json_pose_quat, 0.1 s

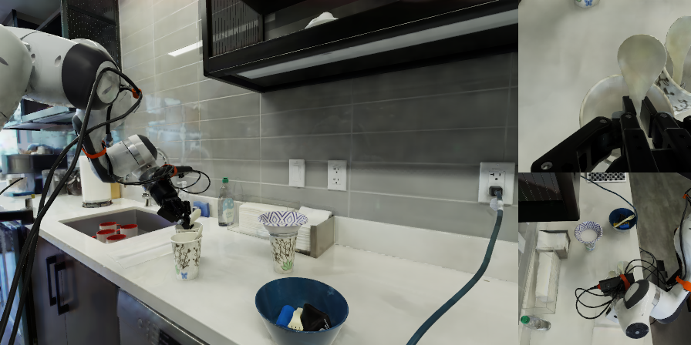R 540 264 119, 21 -68 -70, -94 -33 4, 13. Camera 113 -433 359, 74 67 -9, 67 -74 -1
{"arm": {"position": [0.540, 0.264, 0.119], "rotation": [0.238, 0.755, -0.528, 0.306], "gripper": 0.013}}

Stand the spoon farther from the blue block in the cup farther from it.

{"arm": {"position": [0.549, 0.269, 0.114], "rotation": [0.232, 0.745, -0.535, 0.324], "gripper": 0.000}}
